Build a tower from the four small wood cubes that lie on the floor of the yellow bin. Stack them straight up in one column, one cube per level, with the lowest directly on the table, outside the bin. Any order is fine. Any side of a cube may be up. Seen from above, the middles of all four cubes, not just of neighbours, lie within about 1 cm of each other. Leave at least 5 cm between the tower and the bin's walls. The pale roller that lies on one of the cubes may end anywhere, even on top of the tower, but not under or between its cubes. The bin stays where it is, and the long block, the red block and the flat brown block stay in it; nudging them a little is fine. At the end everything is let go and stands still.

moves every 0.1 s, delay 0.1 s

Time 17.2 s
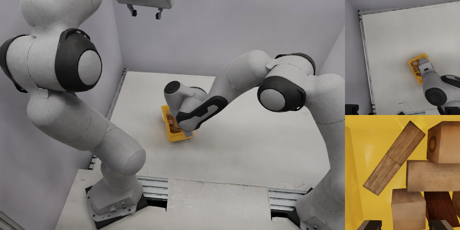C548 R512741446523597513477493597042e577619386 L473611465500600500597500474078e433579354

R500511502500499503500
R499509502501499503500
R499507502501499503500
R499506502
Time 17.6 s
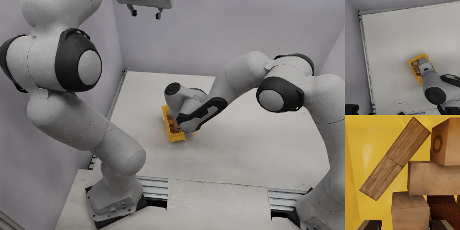C548 R512743446523597513477492597042e577620386 L473611465500600500597500474078e433579354

R499506501
R499506501
R499506501
R500505500
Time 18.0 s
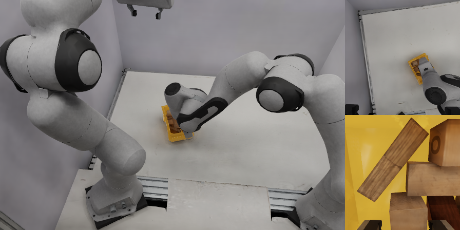C548 R512743446522597514477492597042e577620386 L473611465500600500597500474078e433579354

R501505499
R502505499
R500500500500500500500
hold
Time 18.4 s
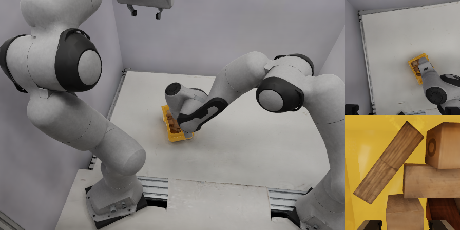C548 R511743447521597514476491597042e577620386 L473611465500600500597500474078e433579354

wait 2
R500500500500500500478
R500500500500500500478
R500501499500500500489
R500500499500500500491
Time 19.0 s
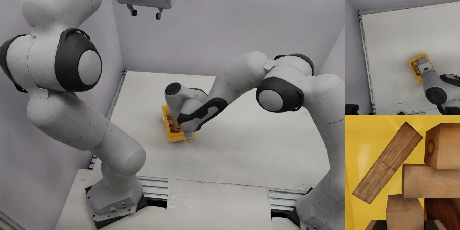C548 R511743447521597514476491597030e577620386 L473611465500600500597500474078e433579354

R500500499500500500491
R500500499500500500491
R502497494
R504494489
R505485487
R505476485
R505462485
